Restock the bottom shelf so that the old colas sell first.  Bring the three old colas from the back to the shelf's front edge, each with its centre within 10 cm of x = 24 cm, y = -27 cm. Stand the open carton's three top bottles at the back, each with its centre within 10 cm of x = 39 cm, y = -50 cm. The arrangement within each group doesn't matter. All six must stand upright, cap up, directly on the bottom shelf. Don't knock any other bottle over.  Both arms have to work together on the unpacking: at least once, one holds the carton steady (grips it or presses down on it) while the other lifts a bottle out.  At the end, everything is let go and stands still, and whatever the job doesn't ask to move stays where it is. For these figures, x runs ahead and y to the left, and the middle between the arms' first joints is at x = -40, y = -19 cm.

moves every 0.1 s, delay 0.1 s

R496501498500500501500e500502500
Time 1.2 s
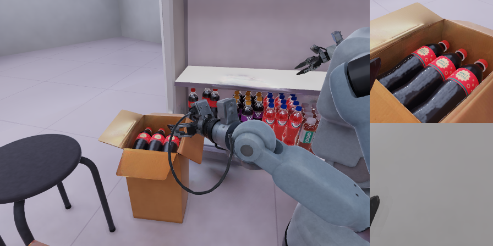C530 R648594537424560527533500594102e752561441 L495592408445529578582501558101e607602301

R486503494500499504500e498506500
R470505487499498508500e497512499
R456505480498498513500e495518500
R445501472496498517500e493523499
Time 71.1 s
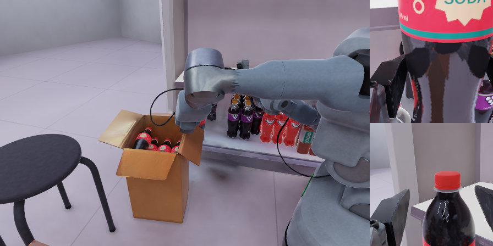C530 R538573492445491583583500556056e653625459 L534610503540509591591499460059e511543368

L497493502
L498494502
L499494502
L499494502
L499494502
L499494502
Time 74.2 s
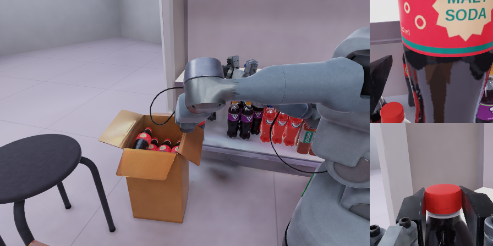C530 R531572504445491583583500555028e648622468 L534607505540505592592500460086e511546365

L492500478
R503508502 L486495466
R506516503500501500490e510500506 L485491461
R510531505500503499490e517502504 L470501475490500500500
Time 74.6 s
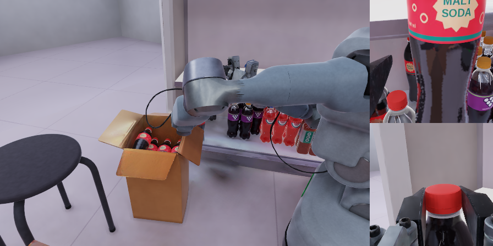C530 R532573505445491583584501555028e650622468 L529605495540506592592500460086e511544358

R513539505500504499490 L458514491480500500500e500485495
R516547505500507498490 L448512497476496503500e500477499
R518548505500508498490 L444510494475492505500
R515546504500509498490 L449506488474489508500
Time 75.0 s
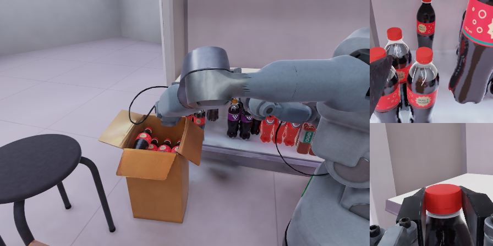C530 R537585507451491587587501550028e656623468 L516609491538527588592491463086e511538353

R515542505500510499490e507507474 L452505483474487511500
R512538507500510499490e503507471 L459501478476488514500
R512538509499510498490 L460501474477488515500
R512535514500510498490 L460500469479488516500
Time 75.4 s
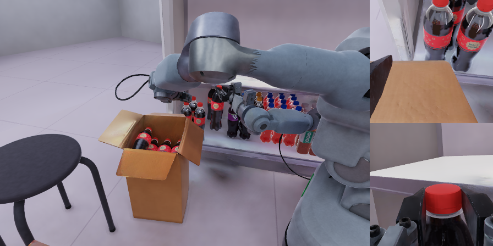C530 R544602509464491593593501536028e658626458 L493612484512566575599497486086e513522352

R510533517500509499490 L459500465480489518500
R508533523500509499490e495501488 L456503460483492518500
R507532528501508499490e494501489 L455503458486494517500
R506533530500506498490 L457506458489496513496
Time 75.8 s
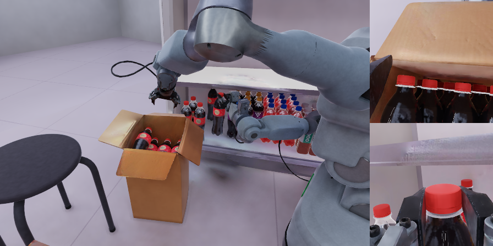C530 R547614516476491597597502524028e656626455 L475612470483581556598521498086e516513351

R505532531500504498490 L462506463492499510500
R502523525 L469506472495500507500
R502517520 L476505478497500505500e503493500
R501509511 L487504487498500502500e502493502
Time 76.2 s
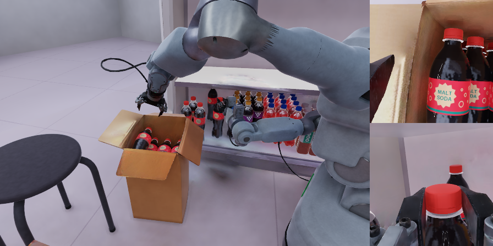C530 R549624525480491598598501520028e654626455 L462613459472583548594534497083e517511348

R500503505 L494502492
R500500502 L498501497
L498502497
L498502497
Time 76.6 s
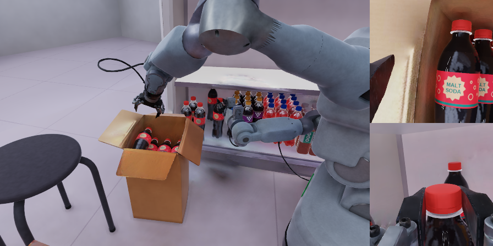C530 R549626528480491598598501520028e654626456 L459614457471583547594535496083e517509349

L498502497
L499503497
L499503497
L499502497
L499502497
L499502497
L499502497
L499502497
L499502498
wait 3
R496500505e496499500
R486501518501499499490e490498504
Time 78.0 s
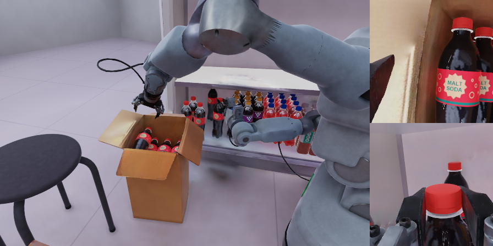C530 R549626528480491598598500520028e654626456 L459614456471583547593535496083e517509349

R475500534502496499490e484496509
R467500549502494499490e479493514
R464500560502494499490e475491517
R463500566501493500490e471488519
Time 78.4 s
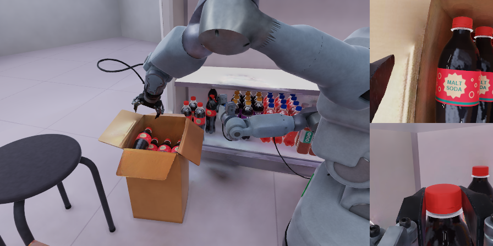C530 R538627543472489596596498527028e648623460 L459614456471583547594535496083e517509349

R464500566500492500490e471486519
R469500562499492500490e472485518
R473500553498493501490e474485517
R478500543498494502490e477486514
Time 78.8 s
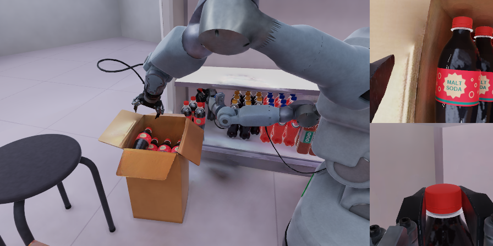C530 R523627568460490591592497540028e637618468 L459614456471583547594535496083e517509349

R483499530498494502490e483489510
R490499517498497501490e490493506
R497499507e496497502
R498498501
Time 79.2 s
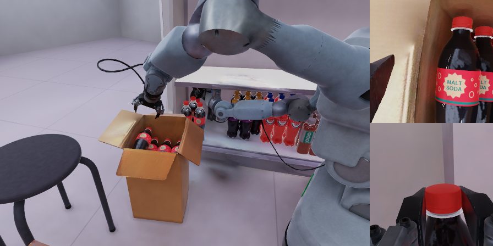C530 R518628578455491589589499546028e632614472 L459614456471583547594535496083e517509349

R498498499
R499497499
R499497499
R499497498
R499497498
R499497499
R499497499
R499497499
R499507498
R499516498
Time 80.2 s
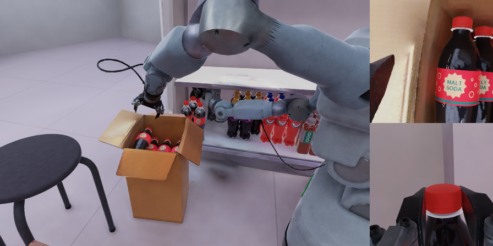C530 R518628579455492589589500546028e631614472 L459614456471583547594535496083e517509349

R498514499500500500530
R498506499500500500529e500497507
R500506498499500500525e503500506
R501505498500499499509
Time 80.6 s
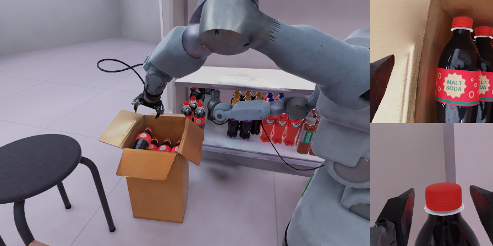C530 R517630579455490589589501545048e629613473 L459614456471583547594535496083e517509349

R501505498
R501506498
R501507498
R501507498
R501506498
R501506498
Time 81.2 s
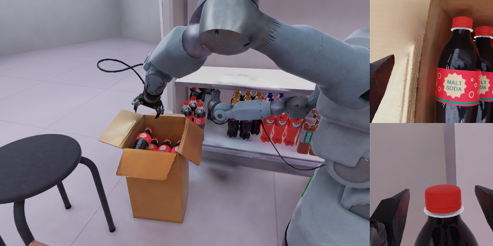C530 R517630579454490588589500546056e630613474 L459614456471583547594535496083e517509349

R501505498
R501505498
R501504498
R500503499
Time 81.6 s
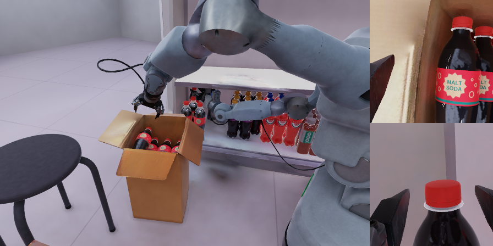C530 R517631579454490588589500546056e630613474 L459614456471583547594535496083e517509349

hold
hold
hold
hold
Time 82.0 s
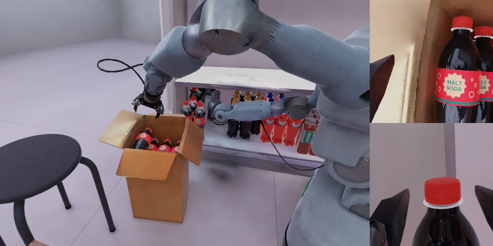C530 R517632579454491588589500546056e630613474 L459614456471583547594535496083e517509349

R502500498e502501499
R505498493e508505498
R511497486502500499500e517509497
R515496478503500499500e526513496
R518496468503499499500e533515494
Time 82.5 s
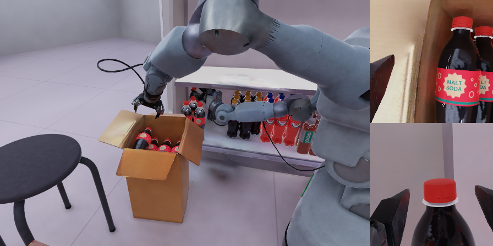C530 R520630575454490588589499546057e635616473 L459614456471583547594535496083e517509349

R519495456503498500500e539516492
R521495447502497500500e543516491
R522497438500496499500e546514489
R524496433499495500500e548511489
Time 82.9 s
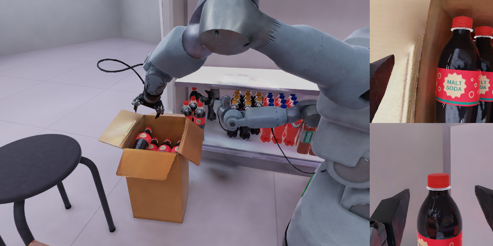C530 R528629558453487587588496547057e650621470 L459614456471583547594535496083e517509349

R525497431497495501500e547508489
R526497433496495500500e544505489
R525496439496495500500e540503490
R524497448496496500500e534501492
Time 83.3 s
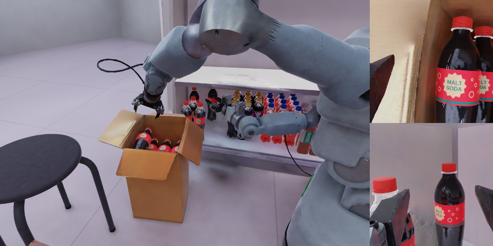C530 R537628535448490585585498552057e666624466 L459614456471583547594535496083e517509349

R519497461496497500500e526500494
R512498476497498500500e516500496
R506498491e507500498
R502500498
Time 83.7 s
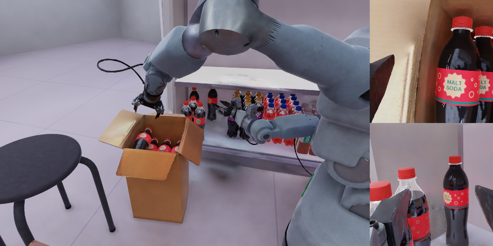C530 R544627519444494583583501556057e676625463 L459614456471583547594535496083e517509349

hold
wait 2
R500494497 L503505489495499504493
R498488494 L505509479491498507493
R494474486499499500500 L510518468486497509489
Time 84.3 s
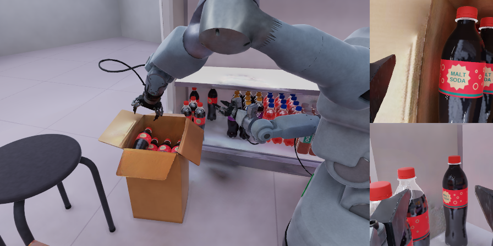C530 R544626518445495583583500555057e676625463 L458616453466584542592539496079e518508350

R492464482498499500500e492499507 L509524461483496512492e505483515
R491453479e487499508 L509529463484496511489e503485525
R490448477499499501500 L505530467485497509492
R492448476 L497531475489498507495
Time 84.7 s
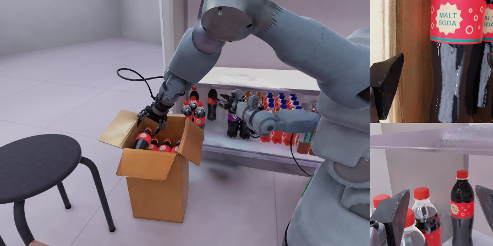C530 R541613511444497583583500556057e672625464 L459625438450584521585553492067e519504355

R493446477 L496532483492499504500
R495446478501500502500e475500498 L494525490495499502500e500499531
R496446477501500503500e472499498 L492517496e503493533
R496449477502501503500 L487514498
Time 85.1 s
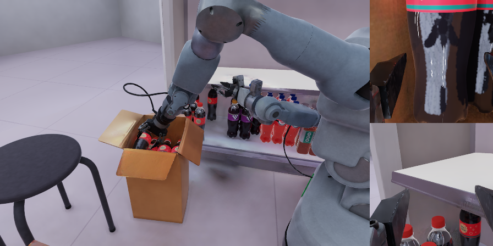C530 R539592502445497583583500555057e663625461 L457636433445583513582556489064e518506365

R497452477502501502500 L485517498
R499461481503501502500 L489518500e499507522
R500467485503501502500 L491514501e501503523
R500479490502501501500 L492509500
